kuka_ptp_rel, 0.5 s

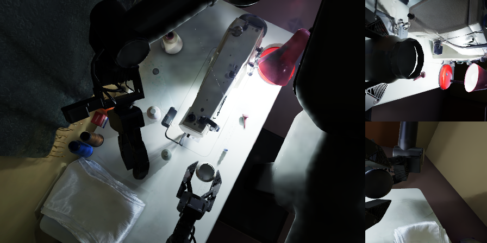R joints -61 -8 77 -71 -67 57 44, 283 196 303, -53 69 -50, 67 -2 -74, 53. L joints 25 30 -14 -74 -8 -39 -54, 115 102 95, 5 -88 -47, -100 -6 2, 65. Camera 179 149 1000, 8 -16 -98, -88 -47 0

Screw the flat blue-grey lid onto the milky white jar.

R: PTP_REL {A1 -6.54, A2 -2.77, A3 8.26, A4 -6.96, A5 10.61, A6 -11.18, A7 10.02}
R: GRIP(12.1)
L: PTP_REL {A1 -8.47, A2 2.75, A3 -2.41, A4 -6.26, A5 4.39, A6 8.21, A7 -12.15}
L: GRIP(23.9)
